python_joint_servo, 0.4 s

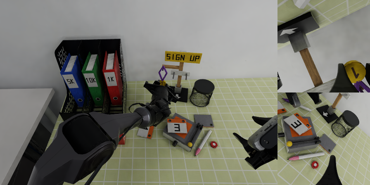R joints 9 37 -24 9 24 -41, 229 -248 206, 81 19 -56, 48 -76 44, 61. L joints -47 134 -92 -71 -35 -104, 504 -53 103, 93 -16 -34, 30 88 38, 31. Camera 23 24 591, 67 4 -74, 0 -100 -5
right.servo_j([0.160, 0.651, -0.414, 0.154, 0.426, -0.724])
right.gripper.move(0.061)
left.servo_j([-0.822, 2.338, -1.604, -1.244, -0.606, -1.816])
left.gripper.move(0.031)

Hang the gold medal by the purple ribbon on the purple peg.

left.servo_j([-0.795, 2.421, -1.755, -1.321, -0.574, -1.703])
left.gripper.move(0.020)
